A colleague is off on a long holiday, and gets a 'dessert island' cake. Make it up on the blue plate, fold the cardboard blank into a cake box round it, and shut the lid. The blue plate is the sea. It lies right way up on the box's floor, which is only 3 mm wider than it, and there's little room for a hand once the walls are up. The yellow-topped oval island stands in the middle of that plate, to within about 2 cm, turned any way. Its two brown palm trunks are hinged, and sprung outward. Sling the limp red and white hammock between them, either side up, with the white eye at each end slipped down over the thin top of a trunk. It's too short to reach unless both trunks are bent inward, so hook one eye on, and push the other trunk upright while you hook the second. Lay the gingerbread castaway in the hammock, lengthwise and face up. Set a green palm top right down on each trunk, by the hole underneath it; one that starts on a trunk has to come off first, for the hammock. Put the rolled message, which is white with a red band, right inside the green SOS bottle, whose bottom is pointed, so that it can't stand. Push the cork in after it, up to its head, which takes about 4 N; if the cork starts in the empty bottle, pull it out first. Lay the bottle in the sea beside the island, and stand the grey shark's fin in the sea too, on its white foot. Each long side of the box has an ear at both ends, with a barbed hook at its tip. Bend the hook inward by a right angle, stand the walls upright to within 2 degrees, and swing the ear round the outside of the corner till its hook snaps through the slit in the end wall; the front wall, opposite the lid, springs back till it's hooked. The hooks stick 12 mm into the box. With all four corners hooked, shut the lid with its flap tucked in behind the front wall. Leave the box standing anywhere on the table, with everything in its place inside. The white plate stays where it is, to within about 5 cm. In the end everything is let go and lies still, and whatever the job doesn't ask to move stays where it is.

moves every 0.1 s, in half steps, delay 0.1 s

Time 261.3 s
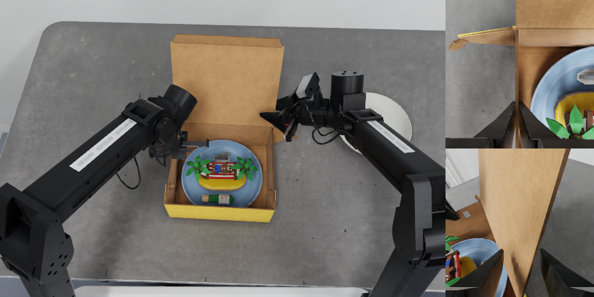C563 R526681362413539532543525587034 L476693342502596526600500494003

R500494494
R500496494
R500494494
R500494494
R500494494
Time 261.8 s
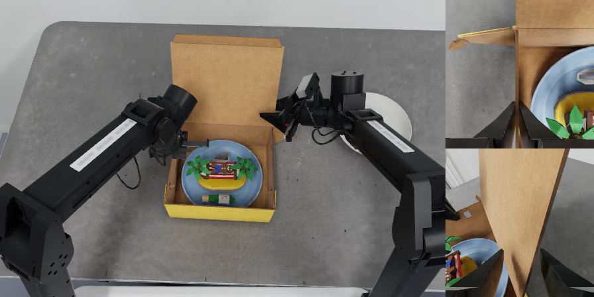C563 R526681362413539531543526587034 L476693342502597526600500495003

R500496494
R500496494
R501496496
R501496496
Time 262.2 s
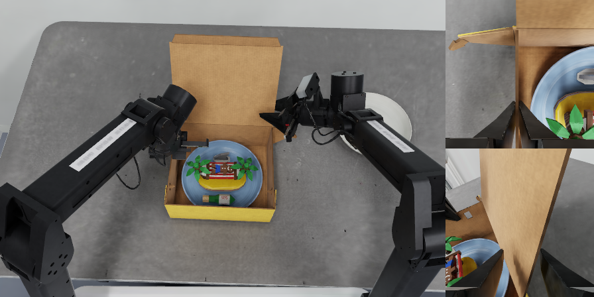C563 R526681362413538531542526587034 L475693342502597526600499495003

R501496496
R501496496
R501496496
R500496497
R500496497
R500496497
R500496497
R500496497
hold
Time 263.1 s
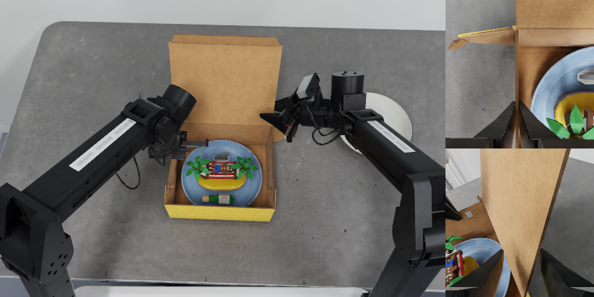C563 R526681361413538530542527587034 L475693342502597526600500496003

hold
hold
hold
L500500500500500500518
L499500501500500500518
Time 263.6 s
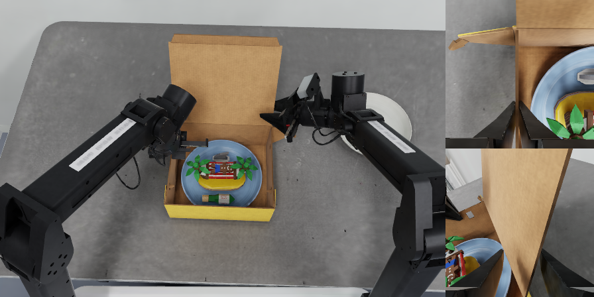C563 R526680361413538530542527587034 L475693342501597526600500496005

L504500501499502499513
L514502497497506494500
L517502496497506494500
L517504496497506494500
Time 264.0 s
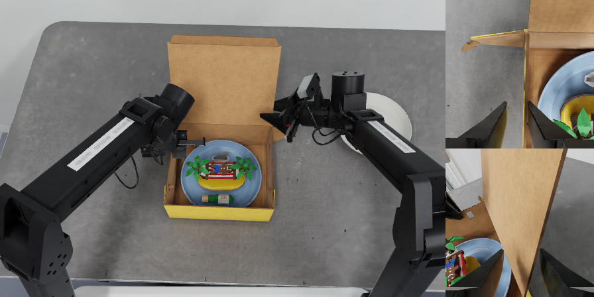C563 R526680361413538530542527587034 L473693343498596526600502498019

L517504496497504494500
L517504496497504494500
L517504496497506494500
L517504496497506494500
L517504496497506494500
L517504496497506494500
L517504496497506494500
L517504496497506494500
L515502498498504496500
L510502498
L506500500
L504500501
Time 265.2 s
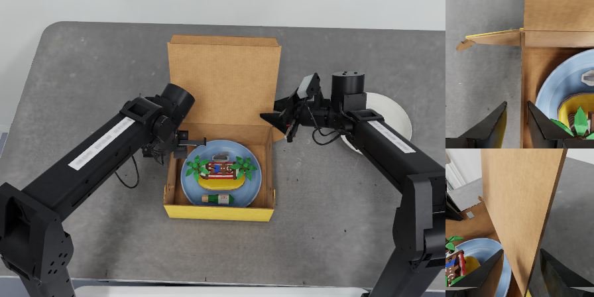C563 R526680361413538530542527587034 L474693343500597526600501497019

L506502500
L506500500
L504500501
L504502501
L504502498
L506502500
L503502500
hold
L504502498
L506502500
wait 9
R520492493 L498476493
R539484487 L498454487
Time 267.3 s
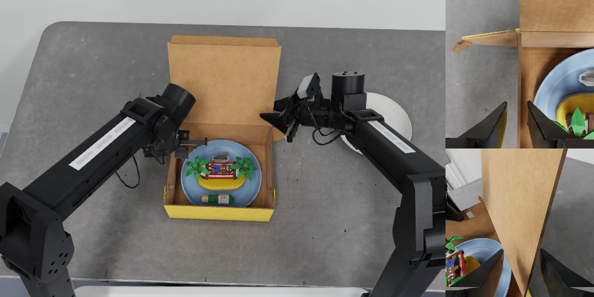C563 R527680361413538530542527587034 L474692342500597525600501497019

R556486480505496486500 L488446492504520501500
R560494479512488473500 L480450498510540504500
R551510479519482455500 L474474511513558506500
R543528482522478444500 L468494523517568508500
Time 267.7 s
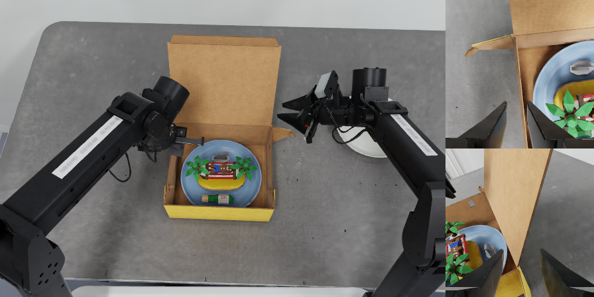C563 R538677358417548529541515590034 L472683342505595530597502477019

R537534483524474438500 L469504528517574508500
R536536484524474435500 L472500531520576508500
R538536486523474437500 L474500531520578508500
R538532488524474438500 L476500529520578508500
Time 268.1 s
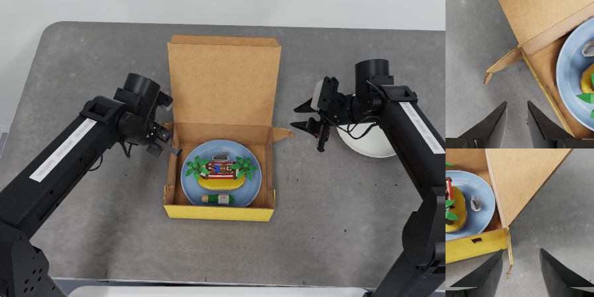C563 R545682357434570527529490595034 L466685347514593535581510442019

R536524490523478445500 L476500527522578506500
R532522491520480451500 L476500527522578506500
R524516495514486464500 L476500527520578505500
R515510498509490476500 L477502525519578506500
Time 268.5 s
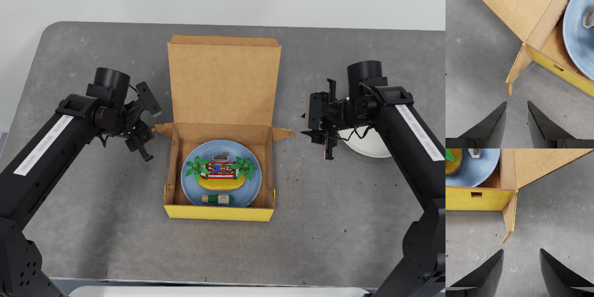C563 R551686355456584531509470595034 L459686352527589536546521413019

R507504501504496487500 L480500522519572506500
R501502499503498494500 L482500516517566505500
L490500508511548502500
L496500502506532500500
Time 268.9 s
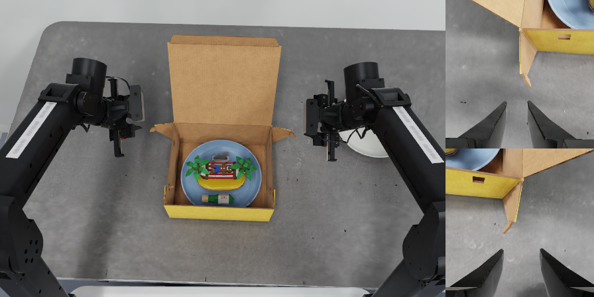C563 R552687355461587532503467594034 L454686357538587532507532406019

L501498499501518499500
L504498496500508497500
L505498494
L505498494
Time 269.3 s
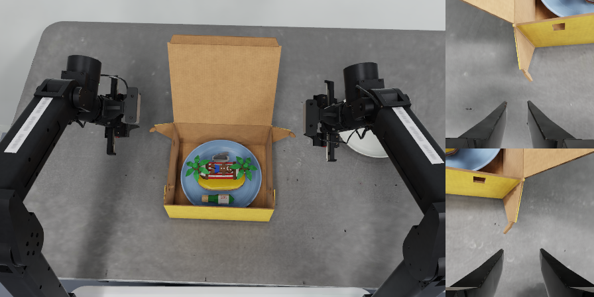C563 R552687355462587532503466594034 L453687358540587530497534406019

L504498496
L504498496
L505498494
L505498494
L504498496
L504498496
L504498496
L505498494
L507498495
L504498496
L503498497
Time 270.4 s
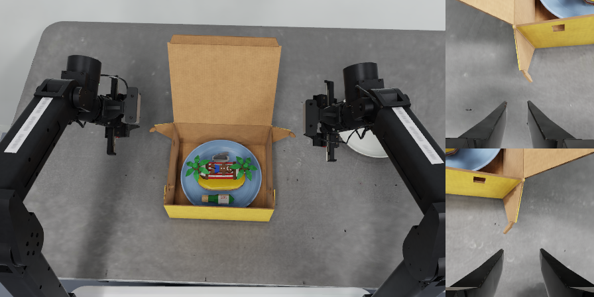C563 R552687355462587532503466594034 L454686358540586530497534406019

L503498497
L503498497
L504498496
L504498496
L503498497
L501498496
L501500496
L504498496
L504498496
L503498497
R486514509499500501465 L519510506499502499481
R474530517499502501465 L535522518500504497481
R478546515499502501481 L530540517500502497493
R489552509 L515548511
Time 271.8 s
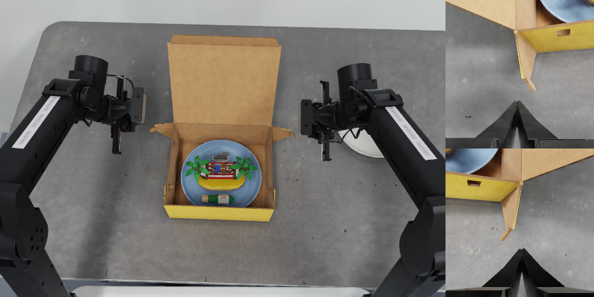C563 R549691356461587531503467594000 L458690360542586529495534406000

R494536497 L508536494
R492518490 L508520485
R488504486 L509506481
R485498484 L510498480
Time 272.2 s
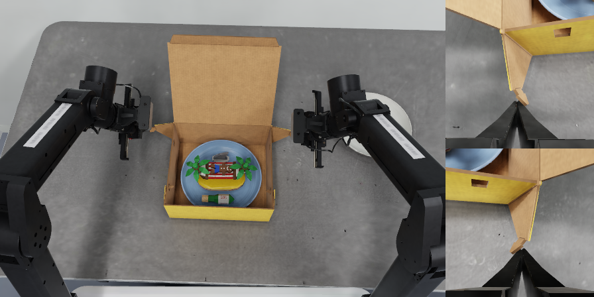C563 R548696354462587532503467594000 L459696358542586529496534406000

R485500484 L513500480
R484500488 L513500482
R490500493 L508500491
R494500497 L504498496
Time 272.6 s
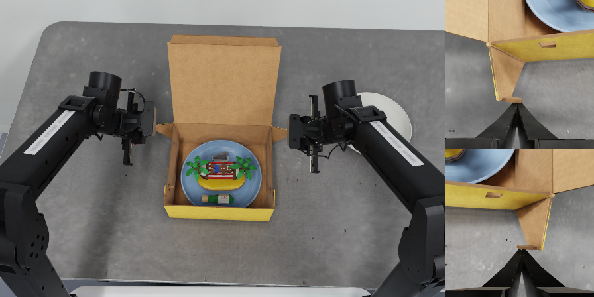C563 R545697352462587532504467594000 L461696356541586530496534406000

R502498504 L496498502
R510498509 L490498505
R514496526 L490494523
R512498538 L492492539
